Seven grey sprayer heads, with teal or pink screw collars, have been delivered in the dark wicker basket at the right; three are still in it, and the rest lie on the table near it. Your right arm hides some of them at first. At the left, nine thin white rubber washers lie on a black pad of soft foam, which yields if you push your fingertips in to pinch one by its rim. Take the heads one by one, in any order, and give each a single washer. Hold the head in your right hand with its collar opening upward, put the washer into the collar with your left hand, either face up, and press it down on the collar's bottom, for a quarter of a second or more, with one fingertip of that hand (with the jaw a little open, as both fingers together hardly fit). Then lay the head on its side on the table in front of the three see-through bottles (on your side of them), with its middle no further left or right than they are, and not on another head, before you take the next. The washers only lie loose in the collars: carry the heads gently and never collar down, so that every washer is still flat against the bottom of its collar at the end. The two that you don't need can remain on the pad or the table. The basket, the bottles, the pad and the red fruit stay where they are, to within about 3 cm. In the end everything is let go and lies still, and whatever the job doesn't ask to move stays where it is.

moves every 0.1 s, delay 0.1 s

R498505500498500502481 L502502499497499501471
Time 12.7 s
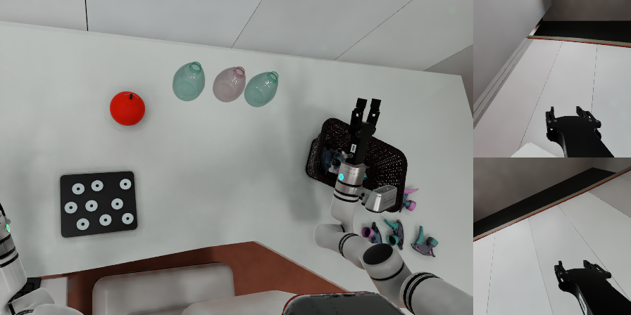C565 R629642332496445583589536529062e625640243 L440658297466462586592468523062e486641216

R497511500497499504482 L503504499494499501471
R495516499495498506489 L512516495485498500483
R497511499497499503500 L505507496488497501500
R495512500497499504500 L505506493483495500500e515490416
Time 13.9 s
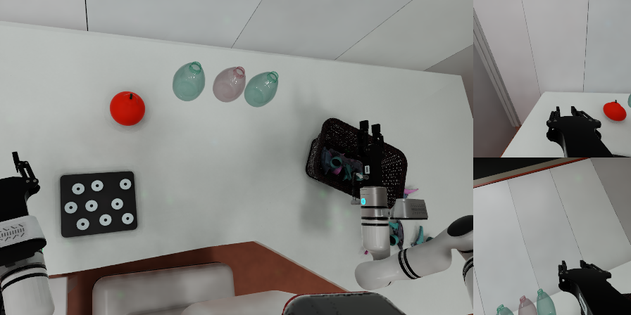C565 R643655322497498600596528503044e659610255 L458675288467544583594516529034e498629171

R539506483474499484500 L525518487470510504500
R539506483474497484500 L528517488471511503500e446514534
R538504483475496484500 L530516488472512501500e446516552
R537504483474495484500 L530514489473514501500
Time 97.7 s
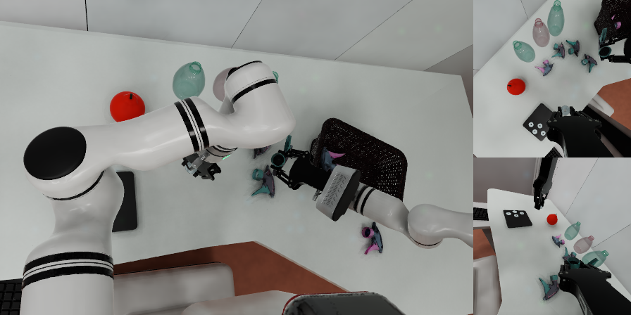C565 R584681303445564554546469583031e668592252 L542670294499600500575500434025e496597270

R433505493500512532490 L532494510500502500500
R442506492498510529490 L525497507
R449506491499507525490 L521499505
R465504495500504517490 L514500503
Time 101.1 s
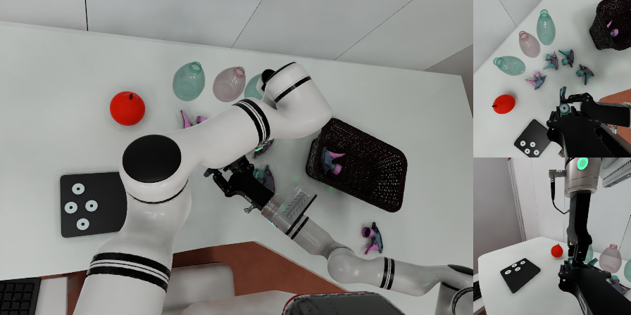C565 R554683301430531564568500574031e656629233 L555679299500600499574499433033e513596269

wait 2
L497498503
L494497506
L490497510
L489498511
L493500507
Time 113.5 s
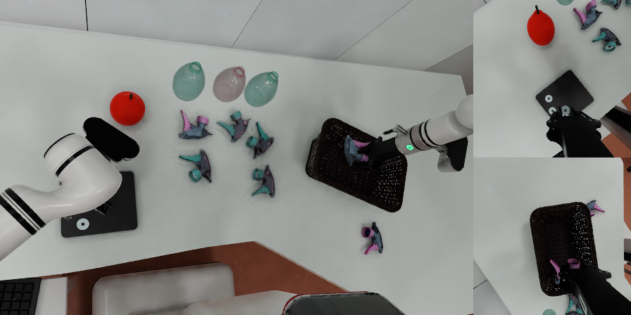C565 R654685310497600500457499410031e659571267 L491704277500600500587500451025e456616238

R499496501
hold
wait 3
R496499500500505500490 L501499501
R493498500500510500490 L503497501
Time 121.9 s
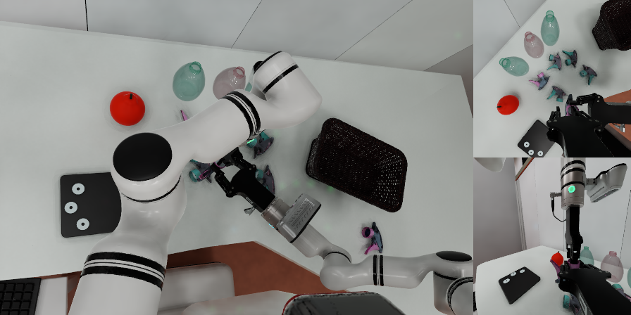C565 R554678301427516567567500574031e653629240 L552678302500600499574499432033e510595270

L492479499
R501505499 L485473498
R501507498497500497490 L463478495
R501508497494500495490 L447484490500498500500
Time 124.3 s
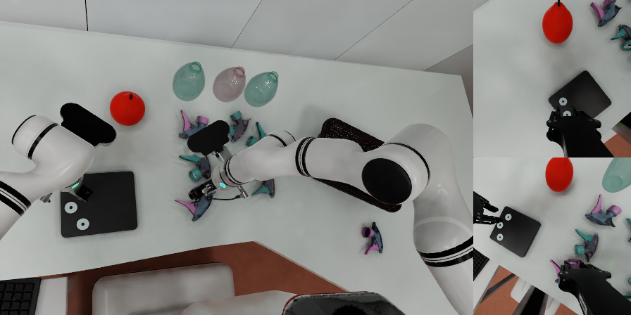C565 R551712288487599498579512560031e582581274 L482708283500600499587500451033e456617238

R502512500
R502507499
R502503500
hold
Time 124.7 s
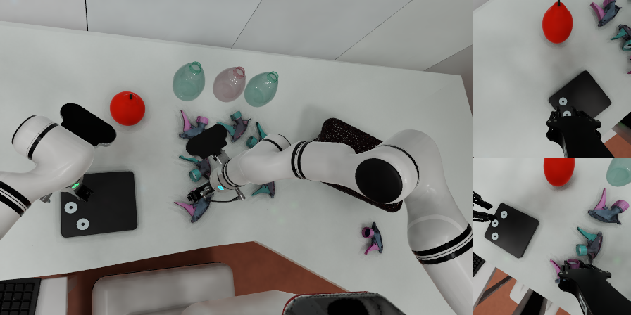C565 R551715288486599497579512560031e583585275 L482708283500600499587500451033e456617238

hold
hold
hold
hold
hold
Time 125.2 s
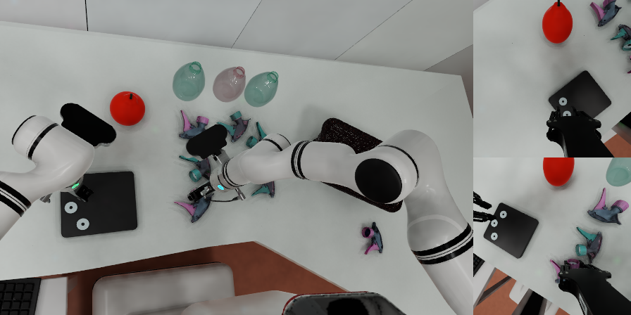C565 R551715288487599498579512560031e583585275 L482708283500600499587500451033e456617238

hold
R500500500500500500514
R500500500500500500510
R500500500500500500508
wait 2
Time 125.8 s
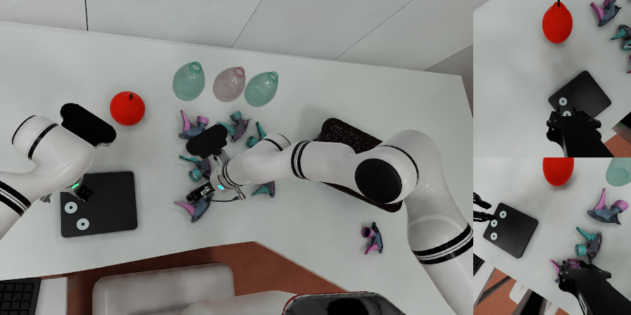C565 R551715288487599498579512560040e583585275 L482708283500600499587500451033e456617238

hold
R501493500
R501486500
R509474500501499500500
R517466500501498499500
R535466498502495498500
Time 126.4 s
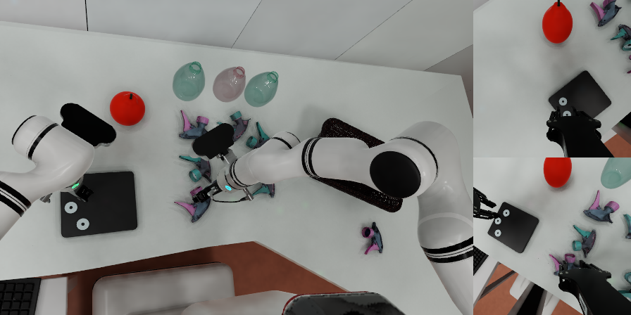C565 R555708287488599497578511561040e585577276 L482708283500600499587500451033e456617238

R549469496503492498500e531460508
R559471492502491497500e535462506
R557470493503489499500
R558471492503491498500
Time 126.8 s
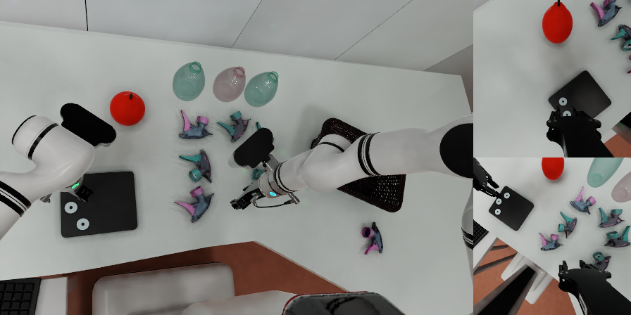C565 R577696283493600498570506572040e595562278 L482708283500600499587500451033e456617238

R557472492502491498500
R558476492502491498500
R560479491502491498500
R560483488501491497500
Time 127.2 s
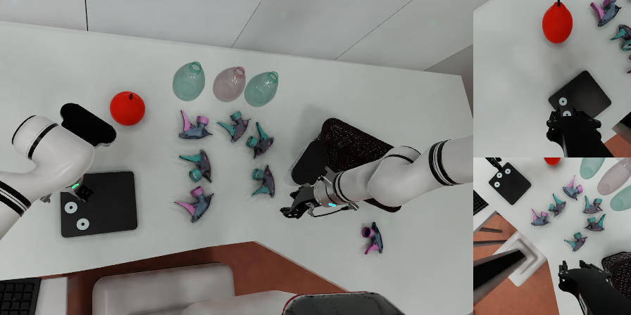C565 R607685278499600500556500583040e611549276 L482708283500600499587500451033e456617238

R560486489501492497500
R561490488501491498500
R562493488501491498500
R563496487501492498500
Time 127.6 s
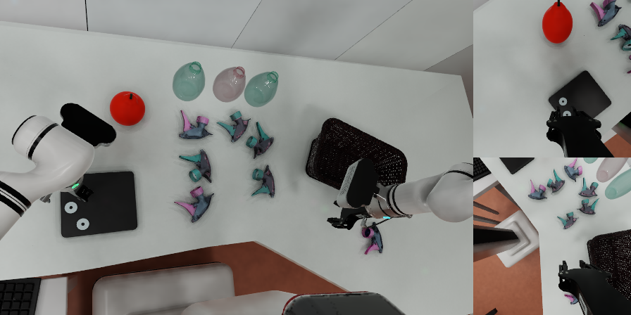C565 R635681273504600502542497591040e629544271 L482708283500600499587500451033e456617238

R563499487501492498500
R566500488501493497500e561501467
R567500487501493496500e566503451
R566511486501494496500
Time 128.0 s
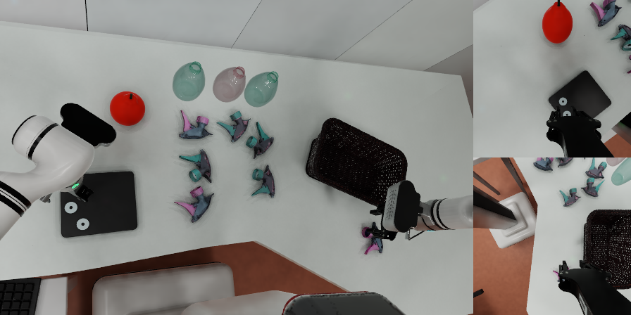C565 R659681270507600504526494596040e650546262 L482708283500600499587500451033e456617238

R570522481500494494500
R547535482498497496500
R527542489499497498500
R509534495499496500500
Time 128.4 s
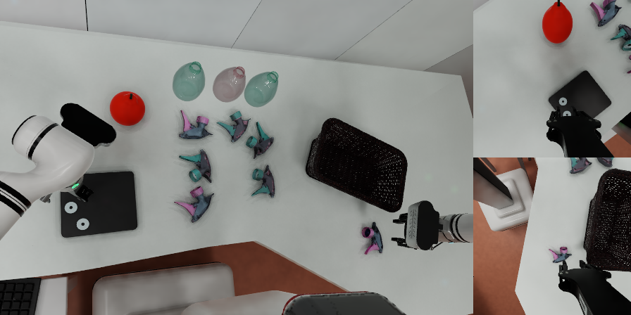C565 R681691265514599505518492598040e663555256 L482708283500600499587500451033e456617238

R501522496
R498510500
R499503499
hold
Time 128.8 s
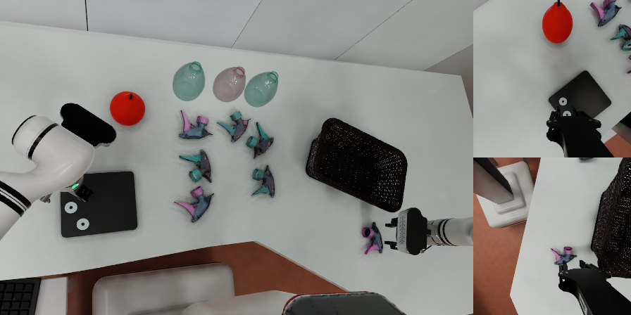C565 R683699264514599504515494599040e662563261 L482708283500600499587500451033e456617238

R499500502
hold
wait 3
R497505501 L501503502
R494510502 L502506504
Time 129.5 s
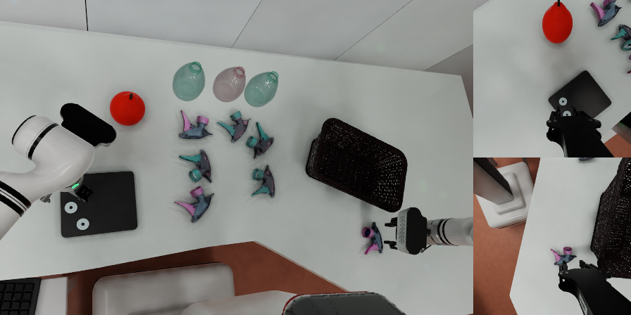C565 R683700264514599504516494598040e661565263 L482709283500600499587499451033e457617239

R487518505 L503511506
R484524506501499501500 L504515507
R487523503 L503514505
R494520501 L502512503
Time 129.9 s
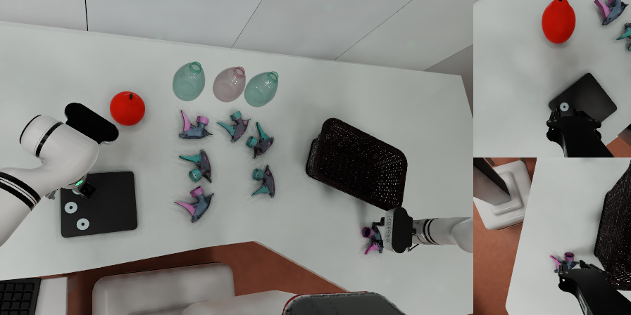C565 R678708266513599506516492598040e656573270 L483714286500600499587499451033e460619240

R500518499 L501510501
R500517500 L501508500
R500514499 L500504500
R501512497
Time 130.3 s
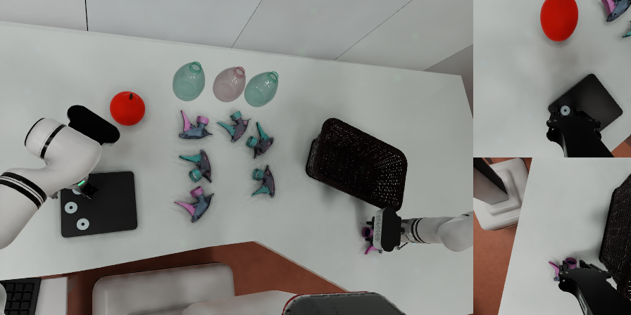C565 R679714266513599506515492599040e655580271 L483717286500600499587500451033e461620241

R499507498500500500460 L500501500500500500489
R499503498500500500460 L500501500500500500489
R498501499500500501469 L500500499500500500493
R498501499499500501469
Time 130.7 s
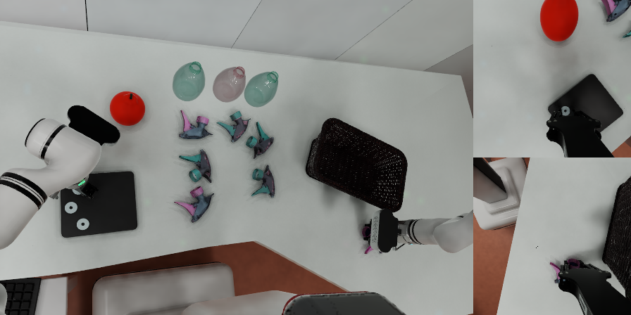C565 R679716266513599506516492598031e655582271 L484717286500600500587500451025e461620241

R498501499499499500469
R498501499
R497494499 L499494499500500500507
R496487498 L499488500
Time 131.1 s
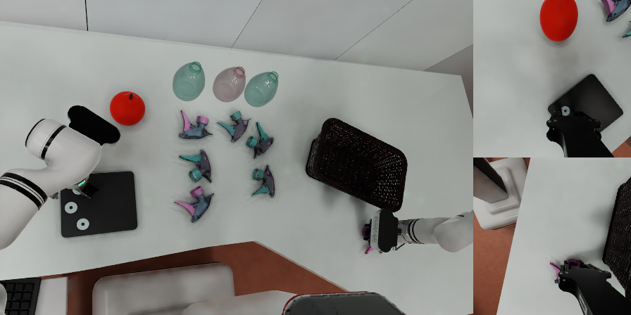C565 R678715266513599505515493599031e655580271 L484716286500600499587499451025e461619241

R498478500 L499478501
R498473501 L500470502
R500463502 L499472503
R500455502 L498477503
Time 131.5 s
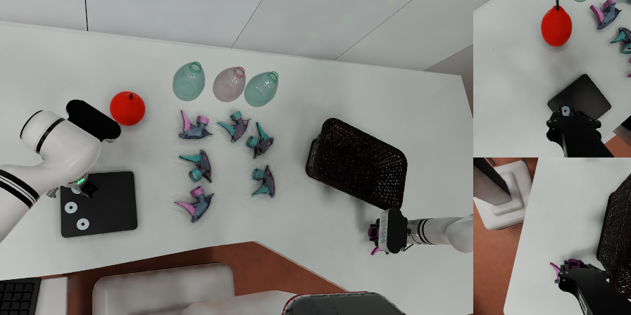C565 R677704265513599504515494599031e656569268 L484707286500600499587499451025e458616241

R502450503 L499488502
R501449503 L500496502
R503462503
R506475499
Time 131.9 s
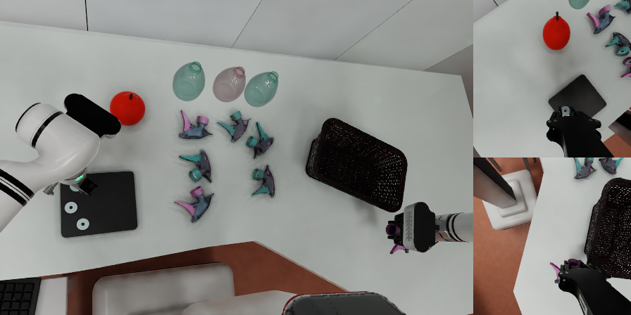C565 R677687266513599505513493599031e660552257 L484704286500600499587500451025e457615241

R502489496
R500497498
R498500499
R498500499
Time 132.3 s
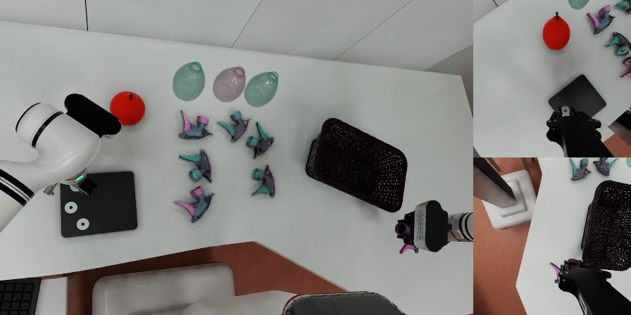C565 R678683266513599505515493599031e662548250 L484704286500600499587500451025e457615241

R498500499
hold
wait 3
R494499501501501502490 L502497501
R487499503502501503490 L504494501
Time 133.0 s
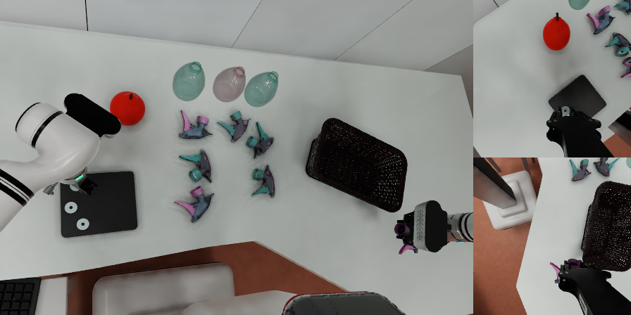C565 R676683266512599506515492599031e662547250 L484703286500600500587500451025e457614242

R472498507503503506490 L511488502
R457497514504502509490 L516484503
R444496519506504512490 L524477505
R438497519507504515490 L530473504
